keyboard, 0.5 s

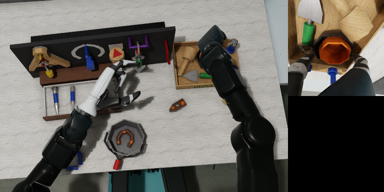R 222 1166 518, 27 96 13, -37 -2 93, 76, tips -4 42 201, 3 130 200, -12 80 139, -35 88 135, -57 99 133. L -16 983 363, 99 -15 0, -2 -12 99, 72, tips -18 60 173, -8 181 172, 5 111 123, 28 117 119, 51 127 115. Camera 1231, 0 95 30, 100 0 0

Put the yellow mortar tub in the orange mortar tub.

R> a3 r51 s9 q2 z5 L> z6
